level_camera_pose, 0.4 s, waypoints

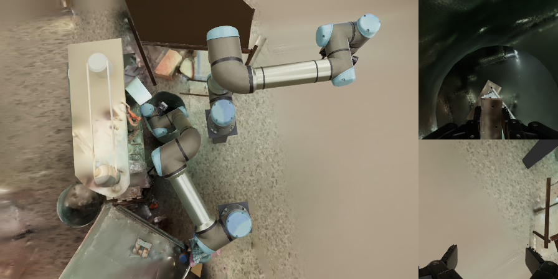R 545 1229 548, 0 100 0, -88 0 47, 88. L -294 1878 450, 18 98 8, 76 -9 -65, 28. Camera 2060, 0 99 16, 100 0 0
R636807387500600500412500547088 L426969363518598508576491435028

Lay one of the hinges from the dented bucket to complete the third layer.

L427959363507599513528510405000
